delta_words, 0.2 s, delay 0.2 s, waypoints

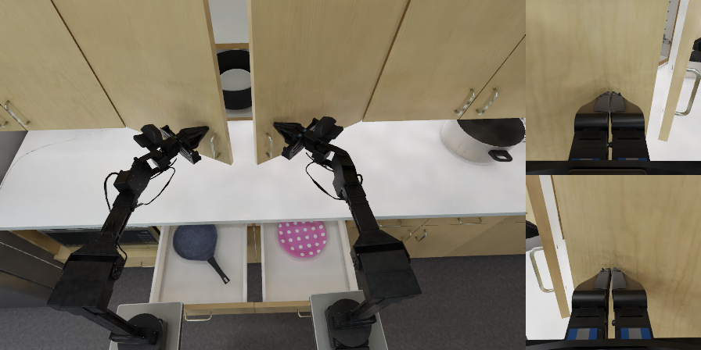R 37 665 602, -76 1 65, 65 0 76, 0. L -180 674 596, 70 2 71, 71 -2 -70, 0. Camera 1179, -1 84 54, 100 1 0

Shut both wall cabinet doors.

R left 32 down 14 away 72 cw 3 tipright 1 L right 27 down 7 away 74 tipaway 1 ccw 4
